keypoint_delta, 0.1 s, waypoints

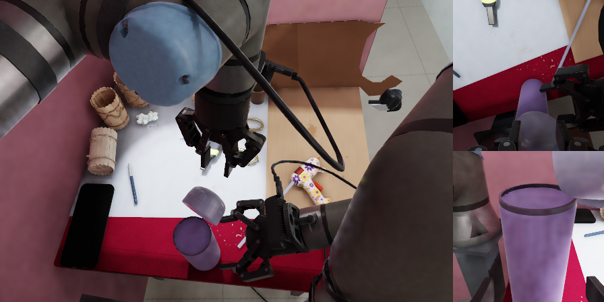R -62 646 147, -93 38 -3, -3 0 100, 88. L -51 474 238, -15 96 -22, 91 4 -42, 38. Camera 753, -7 87 48, 100 7 0

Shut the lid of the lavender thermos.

R486506499501499501501499501 L501511496466498516534501485
